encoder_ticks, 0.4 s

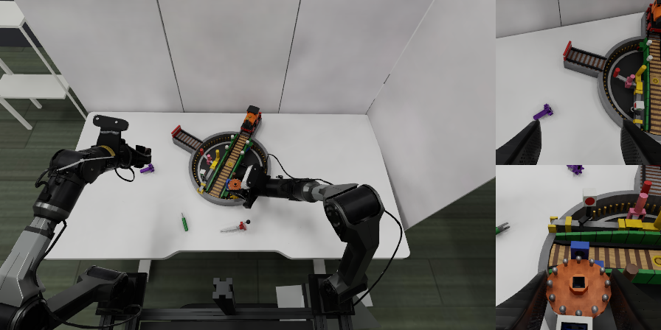R joints 24 108 -44 -68 -41 33, 308 -16 98, 28 82 -50, 95 -32 0, 45. L joints -12 62 -62 0 50 0, 305 246 303, 66 -15 -74, -20 -98 2, 58. Camera -106 -36 939, 51 -2 -86, 1 -100 3
2322,3279,1551,1274,1580,2427,45,1914,2756,1341,2047,2617,2050,58

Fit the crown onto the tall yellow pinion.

2321,3287,1552,1280,1574,2415,0,1914,2756,1341,2047,2617,2050,58
